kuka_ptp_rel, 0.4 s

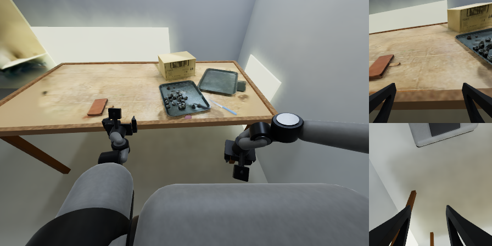R joints -40 79 -66 -143 -46 -16 -71, 302 -140 74, 0 -1 -100, 28 96 -1, 46. L joints 33 19 26 -140 13 23 -7, 502 355 131, 98 15 -12, 13 -98 -15, 89. Torso joints 558. Base. Camera 64 62 550, 69 0 -72, 0 -100 0

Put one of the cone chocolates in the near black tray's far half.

R: GRIP(46.5)
SET_base({forward 19.2, left 3.6, turn_left 0.00})
